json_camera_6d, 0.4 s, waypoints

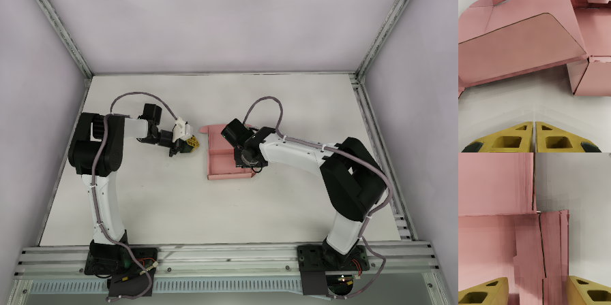R 68 23 903, 2 13 99, 100 -4 -2, 36. L -119 -26 972, 89 19 41, 5 86 -50, 0. Camera 852, 0 -49 -87
{"right": {"position": [0.068, 0.023, 0.903], "rotation": [-0.034, -0.991, 0.126, 0.999, -0.036, -0.020], "gripper": 0.036}, "left": {"position": [-0.119, -0.026, 0.972], "rotation": [0.446, -0.468, -0.763, 0.045, 0.863, -0.503], "gripper": 0.000}}

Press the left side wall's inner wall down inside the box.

{"right": {"position": [0.068, 0.031, 0.919], "rotation": [-0.037, -0.992, 0.122, 0.999, -0.038, -0.007], "gripper": 0.035}, "left": {"position": [-0.119, -0.026, 0.971], "rotation": [0.450, -0.464, -0.763, 0.042, 0.865, -0.501], "gripper": 0.000}}
